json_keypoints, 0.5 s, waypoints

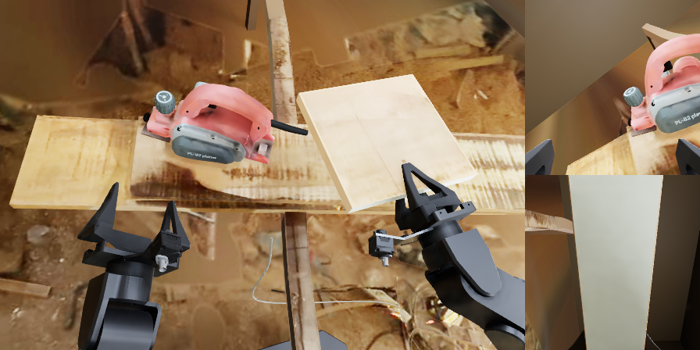R 343 -183 242, 100 4 -1, 1 -2 100, 18. L 397 193 213, 96 -29 -3, -26 -79 -55, 79. Camera 170 155 694, 42 -24 -87, -28 -95 13
{"right": {"points": [222.9, -187.3, 243.0, 342.7, -182.8, 222.8, 343.0, -183.4, 261.3]}, "left": {"points": [282.7, 227.8, 215.8, 384.6, 153.5, 185.3, 410.1, 232.0, 239.8]}}

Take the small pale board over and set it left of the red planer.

{"right": {"points": [284.8, -178.1, 257.0, 388.4, -117.1, 250.7, 387.9, -117.5, 270.7]}, "left": {"points": [286.1, 235.1, 224.6, 370.0, 143.0, 187.4, 392.9, 182.4, 276.8]}}
